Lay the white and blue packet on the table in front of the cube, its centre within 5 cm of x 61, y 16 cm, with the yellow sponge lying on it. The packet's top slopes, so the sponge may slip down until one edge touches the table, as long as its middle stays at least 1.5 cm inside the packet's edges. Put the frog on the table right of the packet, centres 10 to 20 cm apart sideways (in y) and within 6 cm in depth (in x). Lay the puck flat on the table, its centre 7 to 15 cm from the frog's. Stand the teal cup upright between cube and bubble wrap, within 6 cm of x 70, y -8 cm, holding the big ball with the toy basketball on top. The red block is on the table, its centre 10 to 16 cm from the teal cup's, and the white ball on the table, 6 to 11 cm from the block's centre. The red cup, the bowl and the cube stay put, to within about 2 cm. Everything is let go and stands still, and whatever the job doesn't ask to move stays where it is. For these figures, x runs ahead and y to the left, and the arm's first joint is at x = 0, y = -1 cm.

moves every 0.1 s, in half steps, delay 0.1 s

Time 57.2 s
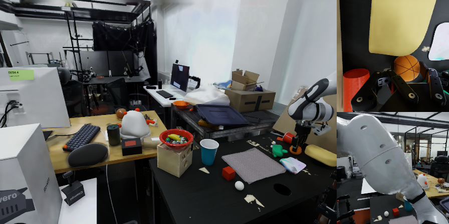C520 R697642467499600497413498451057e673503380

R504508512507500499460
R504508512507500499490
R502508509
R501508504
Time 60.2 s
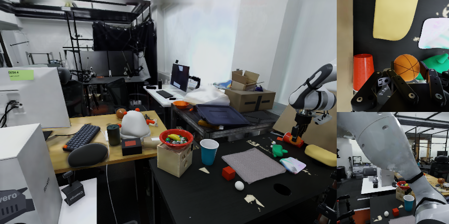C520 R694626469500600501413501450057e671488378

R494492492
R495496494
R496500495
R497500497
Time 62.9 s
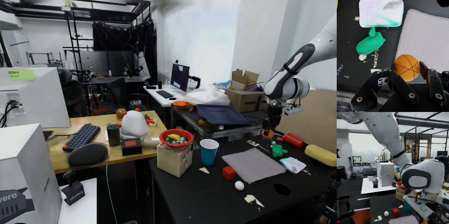C520 R641610458498600498414497449057e648467371

R442480498505498496490
R438480496
R435478496
R427476495
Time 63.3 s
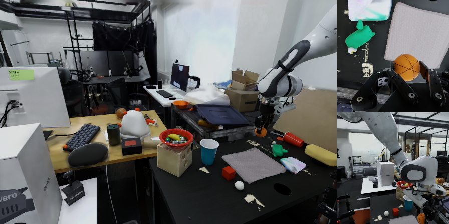C520 R630607457498600499414498449057e643465369

R442480498
R438480496
R434482494
R425480493
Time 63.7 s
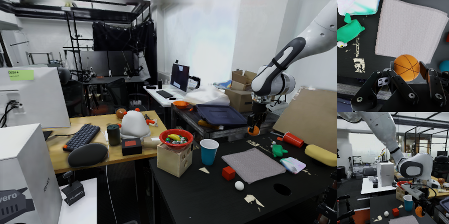C520 R618604456498600499414498449057e639464368

R441484496
R438484499502496496490
R434484502502496496490
R424484502502496496490
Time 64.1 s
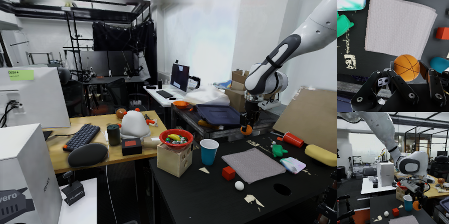C520 R607602454498600499414498449057e635462366

R438486506
R434488507
R429490508
R419490508
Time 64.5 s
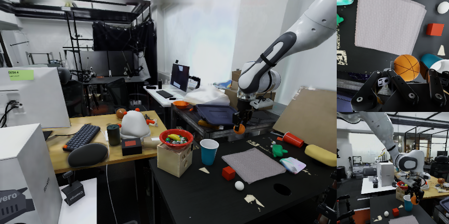C520 R596599452498600499415498448057e631462365

R435494511
R430496512502498496490
R426500513502498496490
R416502514502498496490
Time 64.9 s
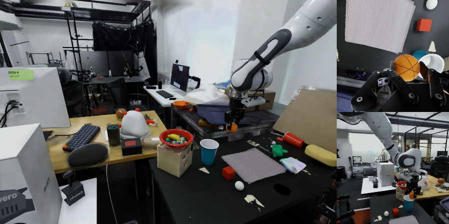C520 R585597450498600499415498448057e626462363

R431506517503498495490
R426508516503498495490
R423508516503498495490
R413506516
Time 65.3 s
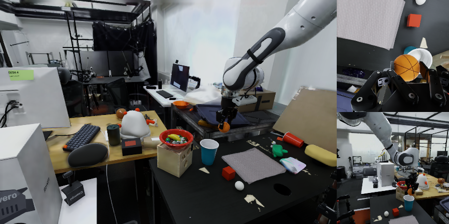C520 R572595448498600499415498447057e622464362

R431508520
R434520520
R441530522
R444536522
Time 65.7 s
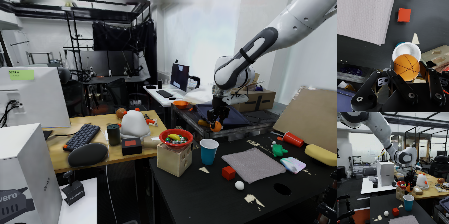C520 R562594446498600499415498447057e618466362

R452534523
R471540521
R485540520
R497540518
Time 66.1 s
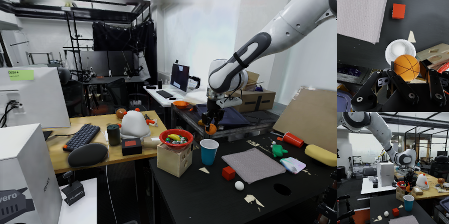C520 R556598446498600499415498447057e615470363

R499538518
R498534520
R496534521506498498490
R496534524506498498490
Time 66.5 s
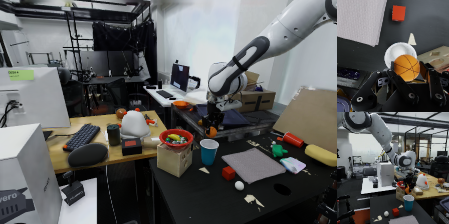C520 R557601444500600497415498447057e614472363

R496534524507498499490
R494528525507498499490
R493524526508498501490
R493518529508498501490
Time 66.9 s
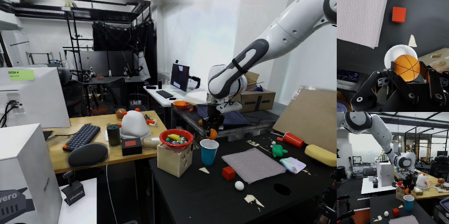C520 R558604444500600496415498447057e614473364

R493516529508498501490
R493516529507498499490
R494516528507498499490
R494516528507498499490
R494516528507498499490
R494516528507498499490
R494516528507498499490
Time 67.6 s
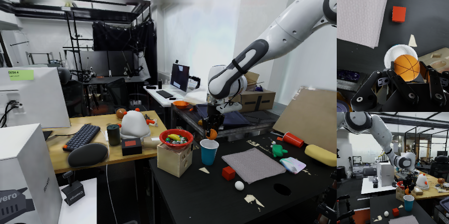C520 R557604444500600497415498447057e614473364

R493516523507498499490
R495512519
R496508511
R498502507
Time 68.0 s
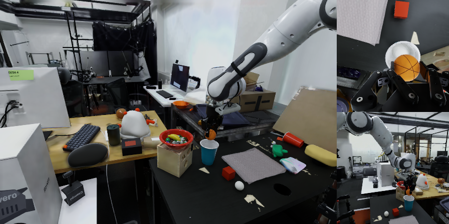C520 R557606446500600499416500446057e613475365

R499498506
R499498506
R500498503
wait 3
R498514504
R496528508
R495542509
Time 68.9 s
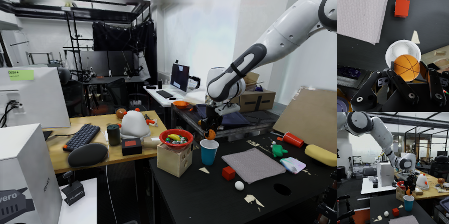C520 R557606447500600500416500446057e613476365

R495550509
R495552507
R495548507
R497544505
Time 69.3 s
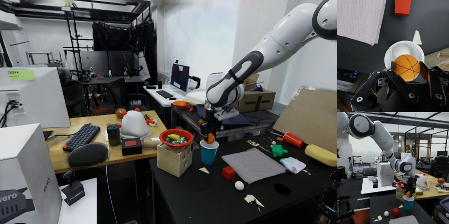C520 R556614447500600499416500446057e612481367

R498542507
R498540507
R498538507
R498526504
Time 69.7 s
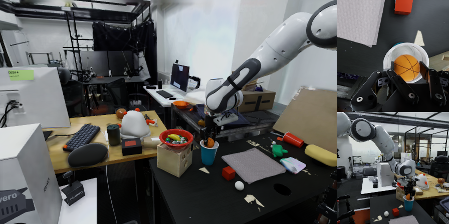C520 R556620447500600499416500446057e611485368

R501514502
R501504502503500500514
R500500500500500500507
R502502499500500500507
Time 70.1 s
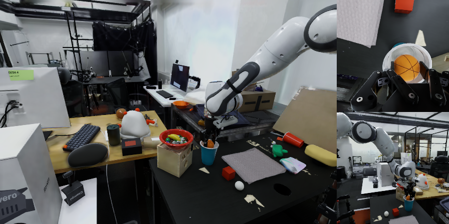C520 R556622447500600500416500446059e611487369

hold
hold
hold
hold
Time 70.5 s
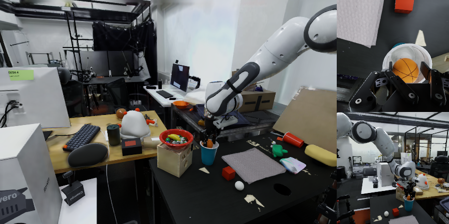C520 R556622447500600500416500446063e611487369

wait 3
R503490497
R503480495
R502468493
R504454492
R509430485
R515412477
R539414453497500497514
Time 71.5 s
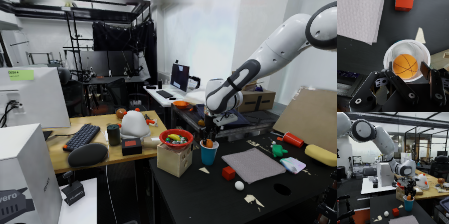C520 R556618449499600501416500446063e611484368

R557424436496500498514
R569440426495500497511
R561456435
R547434462
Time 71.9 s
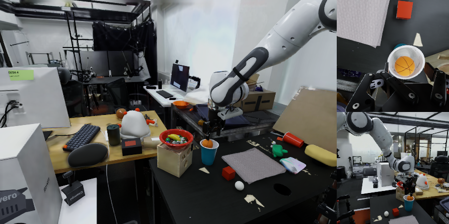C520 R560609444500600501416501446078e614475365

R533406486
R522416495
R520436489
R518466478494496499500
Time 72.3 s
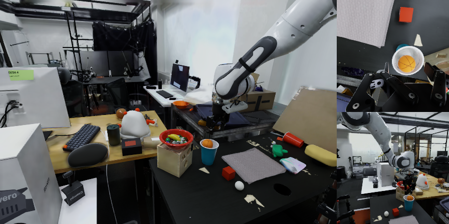C520 R563600445500600503415501448078e617468362

R516484475493496498500
R514492473493496498500
R512490477494496499500
R511490478494496499500
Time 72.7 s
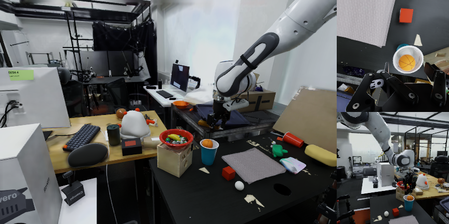C520 R564599445500600503415501448078e617466361

R511488481494496499500
R511488481494496499500
R511486481494496499500
R511486481494496499500
R511486481494496499500
R511486481494496499500
R511486481494496499500
R509488482494496499500
R506488485
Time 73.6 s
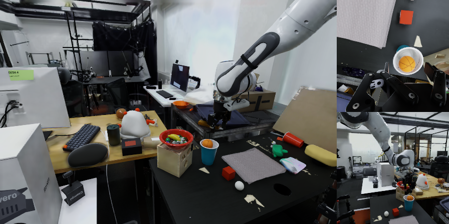C520 R565598444500600502415501447078e618465361

R502492490
R501496492
R499500493
R498500494
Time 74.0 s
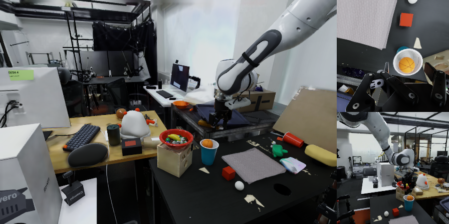C520 R566597443501600501415501447078e618464361

R498500494
R497500497
R497500497
R497500497
R497500497
R523508512498506501500e510504510
R591532555503528503500e534518529
R692564607507558502500e569536557
R670562599508552504500e561536553
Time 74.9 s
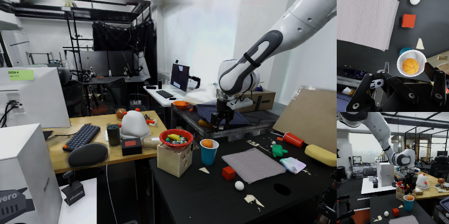C520 R576599447501600500411501454078e623465363

R742592621514572504500e589556569
R803614618518590503500e614572575
R732594588515574503500e588562558
R781606571517582502500e611572555
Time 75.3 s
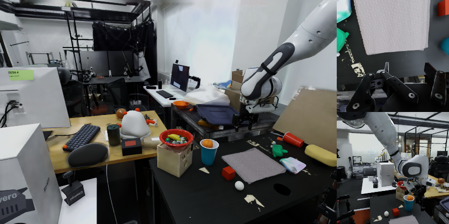C520 R612609461501600504401501485078e635469371

R792604550518586501500e619574545
R709578537514566499500e585560532
R701574520514560499500e584560525
R639558516513546497500e558550518
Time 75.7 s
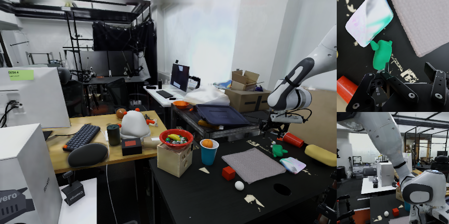C520 R655622466503600508403501523078e653477376

R579540521512532498500e531540513
R532526523509518498500
R501516527507510497500
R491512528507506497500
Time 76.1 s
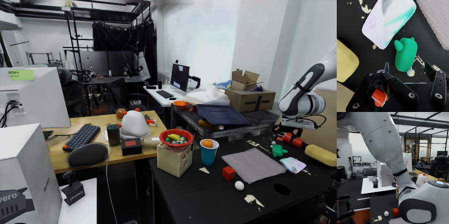C520 R670626465504599510407500537078e660480377

R493512526507504497500
R496514524506504498500
R499514521506504498500
R499514521506504498500
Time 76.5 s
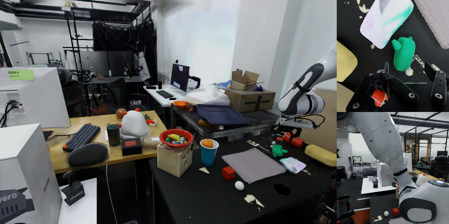C520 R669626465504599510407500537078e660480377

R499516521506504498500
R499514521506504498500
R499514521506504498500
R499514521506504498500
R499514521506504498500
R499514521506504498500
R499514518505504496500
R500514513
R499510508
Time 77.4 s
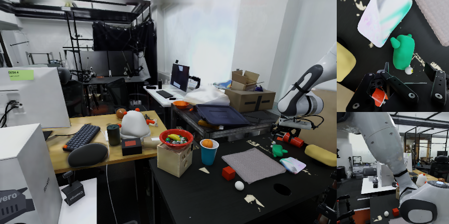C520 R668627467504599512408499539078e660481378

R502504506
R507500505
R508498504
R507498502
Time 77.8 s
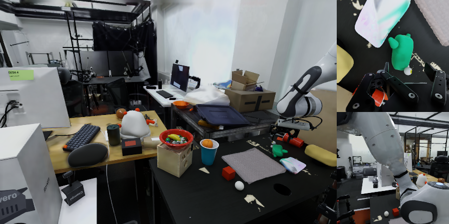C520 R668628468504599512408499539078e659482378

R506500501
R506500501
R504500502
hold
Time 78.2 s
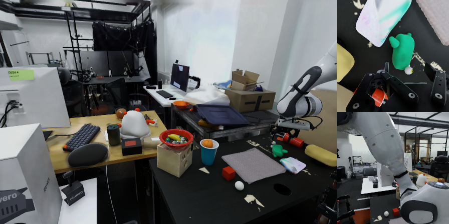C520 R668628468505599512408500539078e659482378

hold
hold
hold
R503514510500498500500
R502528522
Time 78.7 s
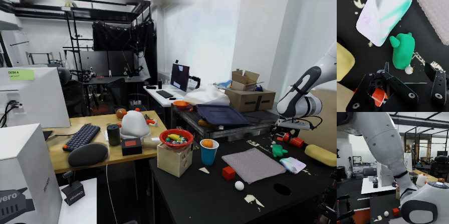C520 R669628468506599512408500539078e659484379

R503546526
R504558525500496500500
R504566520
R504568517
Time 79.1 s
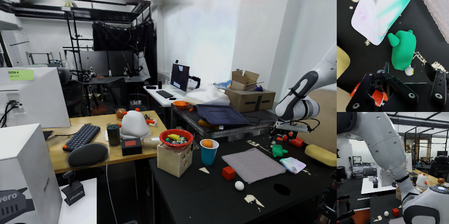C520 R669633471506599513408500539078e659488380

R506560513
R506554511
R504534502
R502520493
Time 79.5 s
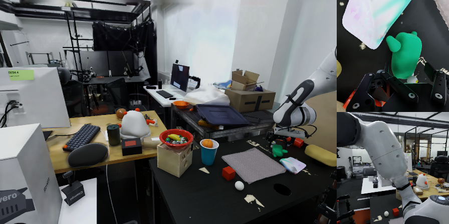C520 R669642471506599512408501539078e659496382

R502506493501498502460
R501498494501498502460
R501496494500498503460
R501496494498498501460
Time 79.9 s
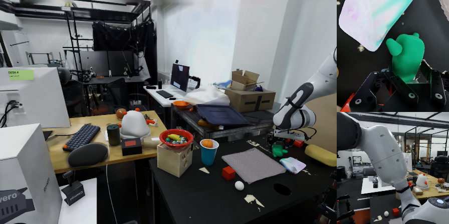C520 R669644471506599513408501538059e659498382

R501496494498498501460
R501496494498498501460
R501496494498498501460
R501496494498498501460
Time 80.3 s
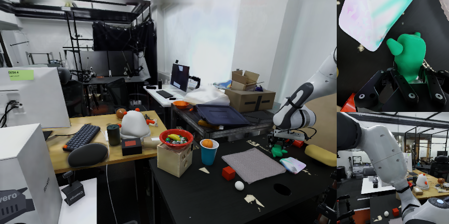C520 R669644471506599513408501538044e659498382

R501496494498498501460
R501496494
R501496494
R501496494
R501496494
R497488487
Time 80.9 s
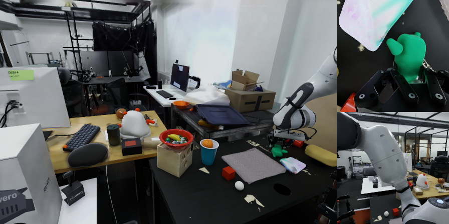C520 R669644471506599513407501538044e659498382

R491478479
R481462474
R473450470
R465434469
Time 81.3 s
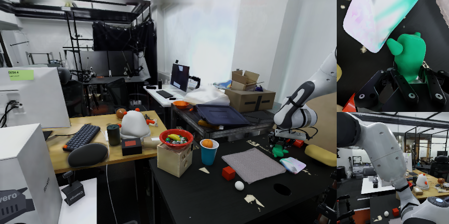C520 R669642469506599512407501537044e659495382

R458422467
R458410483
R459400500
R471424503
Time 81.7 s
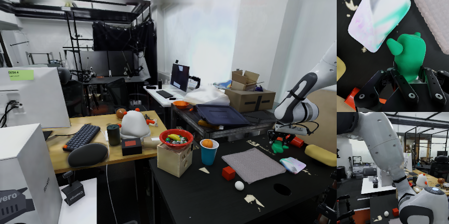C520 R664633467505599513406500535044e657486380

R483452498500506500490
R491480489497508500490
R494496487497508500490
R494500489497508500490
